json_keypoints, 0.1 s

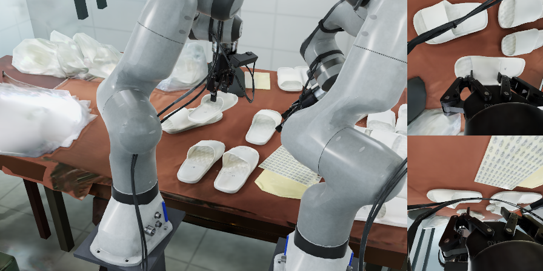R 495 -30 101, -1 67 -74, -100 0 1, 88. L 569 212 121, -14 5 -99, -95 26 15, 64. Camera -693 -231 792, 79 31 -53, 37 -93 -1
{"right": {"points": [495.6, -111.4, 189.8, 548.6, -30.3, 100.9, 441.0, -30.6, 101.6]}, "left": {"points": [585.7, 206.0, 239.7, 528.4, 223.0, 127.4, 608.7, 200.9, 114.7]}}

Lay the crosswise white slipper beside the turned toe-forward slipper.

{"right": {"points": [495.9, -111.5, 189.5, 548.8, -30.3, 100.6, 441.2, -30.7, 101.3]}, "left": {"points": [613.9, 188.7, 231.7, 574.1, 196.0, 116.6, 616.9, 188.4, 109.7]}}
